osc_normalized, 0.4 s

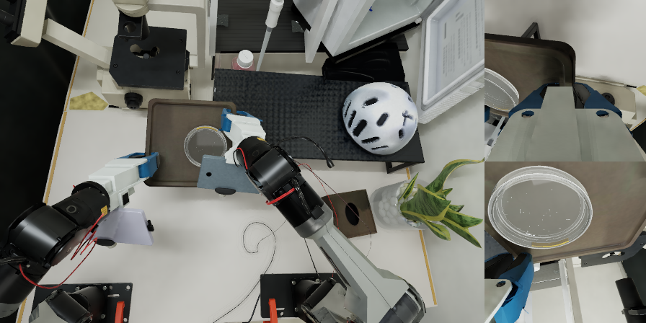R 416 -72 224, 59 11 -80, 5 98 17, 11. L 318 112 219, 47 -27 -84, 7 96 -27, 11. Camera 152 -5 854, 24 -13 -96, -3 -99 13

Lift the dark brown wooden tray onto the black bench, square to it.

[0.057, -0.272, -0.017, 0.003, 0.006, 0.012, 1.00, 0.049, -0.283, -0.012, 0.007, -0.007, 0.016, 1.00]
